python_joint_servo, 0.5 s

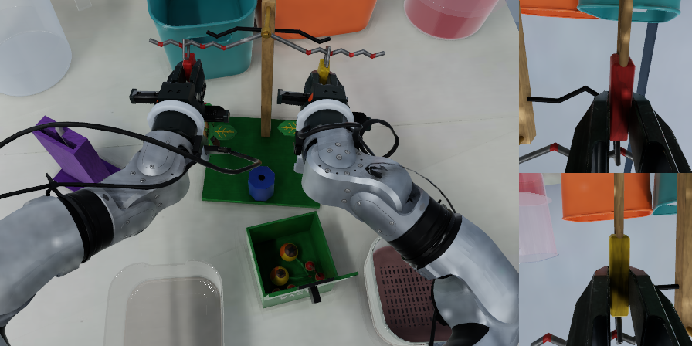R joints -74 -54 44 -2 -81 -25 64, 440 -143 224, 93 -14 -33, 16 99 5, 12. L joints -116 36 -119 11 49 27 -33, 470 20 227, 97 -18 -18, 17 98 -6, 12. Camera 80 -32 682, 45 -4 -89, -9 -100 0
right.servo_j([-1.298, -0.937, 0.762, -0.031, -1.409, -0.433, 1.113])
right.gripper.move(0.012)
left.servo_j([-2.016, 0.626, -2.078, 0.195, 0.862, 0.463, -0.574])
left.gripper.move(0.012)

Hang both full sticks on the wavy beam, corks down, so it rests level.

right.servo_j([-1.297, -0.935, 0.762, -0.033, -1.415, -0.430, 1.112])
right.gripper.move(0.000)
left.servo_j([-2.007, 0.625, -2.080, 0.199, 0.861, 0.463, -0.569])
left.gripper.move(0.000)
